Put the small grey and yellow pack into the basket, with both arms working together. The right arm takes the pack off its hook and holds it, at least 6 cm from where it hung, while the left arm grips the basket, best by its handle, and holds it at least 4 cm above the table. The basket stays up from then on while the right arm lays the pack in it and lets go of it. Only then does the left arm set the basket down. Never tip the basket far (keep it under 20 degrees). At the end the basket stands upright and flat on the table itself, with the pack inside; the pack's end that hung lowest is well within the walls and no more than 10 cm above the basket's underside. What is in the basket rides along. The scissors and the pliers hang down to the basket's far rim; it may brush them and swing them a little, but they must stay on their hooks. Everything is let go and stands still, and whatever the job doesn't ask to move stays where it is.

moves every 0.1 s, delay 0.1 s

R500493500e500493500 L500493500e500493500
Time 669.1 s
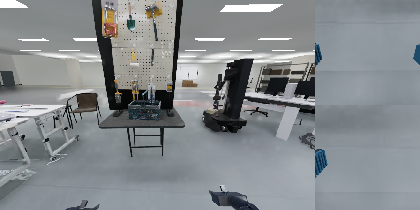C515 R599687382501568573600500498092e604644256 L392697370500567574600503498092e386647243 E500515

R501483502e501486501 L501485502e500486501
R501479502e501482501 L501481502e501482501
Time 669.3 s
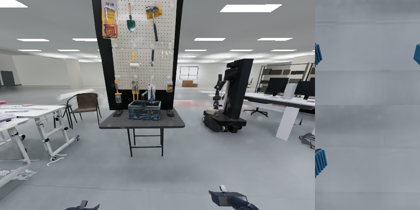C515 R599687382501568573600500498092e604644256 L392697370500567574600503498092e386647243 E500515

R502480501e500482500 L500481501e501482500
R502481501e500482500 L500481501e500482500
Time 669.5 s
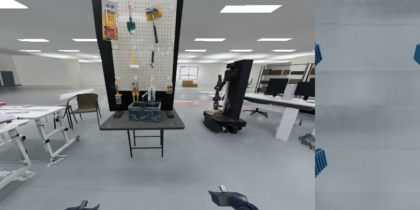C515 R599687382501568573600500498092e604644256 L392697370500567574600503498092e386647243 E500515

R501481501e500482500 L500481501e500482501
R501480501e501482500 L500481501e500482501
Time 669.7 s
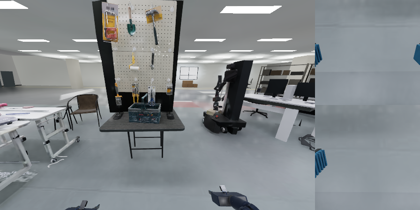C515 R599687382501568573600500498092e604644256 L392697370500567574600503498092e386647243 E500515

R501480501e501482500 L500481501e500482501
R501480501e500482500 L500481501e500482501
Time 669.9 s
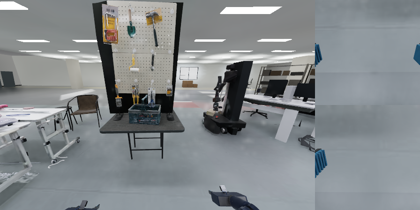C515 R599687382501568573600500498092e604644256 L392697370500567574600503498092e386647243 E500515

R500480501e500482500 L500481502e501482501
R500480501e500482500 L500482502e501482501
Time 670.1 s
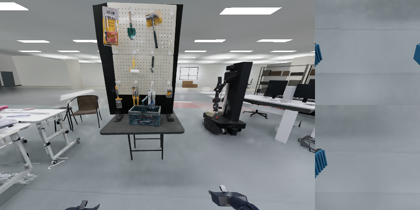C515 R599687382501568573600500498092e604644256 L392697370500567574600503498092e386647243 E500515

R501481501e500482500 L500482501e500482500
R501481501e501482500 L501481500e500482500
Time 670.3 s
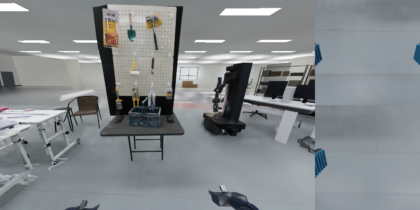C515 R599687382501568573600500498092e604644256 L392697370500567574600503498092e386647243 E500515

R501480501e501482501 L501481501e500483500
R501480501e500482501 L500482501e500482501
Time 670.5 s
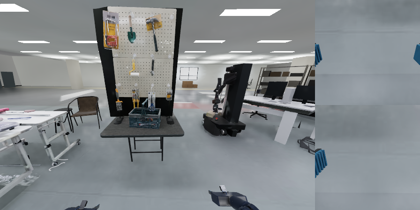C515 R599687382501568573600500498092e604644256 L392697370500567574600503498092e386647243 E500515

R501480501e500482500 L500482501e500482500
R501480501e501482501 L500482500e500482500
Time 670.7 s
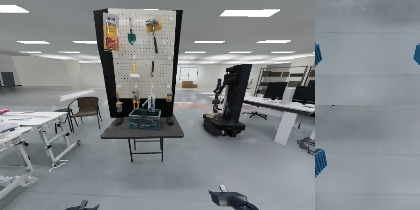C515 R599687382501568573600500498092e604644256 L392697370500567574600503498092e386647243 E500515

R501481501e501482501 L500481501e500482500
R501481501e500482501 L500481501e500482501
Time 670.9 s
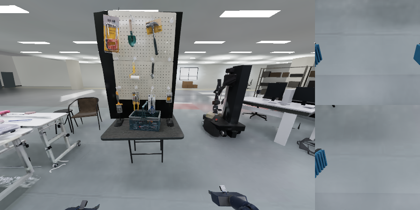C515 R599687382501568573600500498092e604644256 L392697370500567574600503498092e386647243 E500515

R501480501e500482501 L500481501e500482500
R501480501e500482501 L500482501e501482500
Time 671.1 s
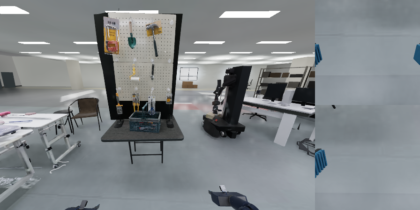C515 R599687382501568573600500498092e604644256 L392697370500567574600503498092e386647243 E500515

R501481501e500482501 L500482501e501482500
R501480501e501482501 L501481501e500482500
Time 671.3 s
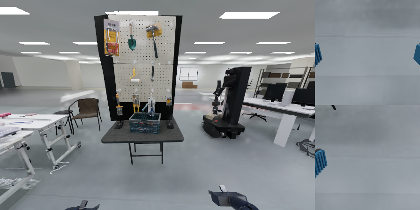C515 R599687382501568573600500498092e604644256 L392697370500567574600503498092e386647243 E500515

R501480501e501482501 L501481501e500482500
R501481501e500482501 L500482501e500482500
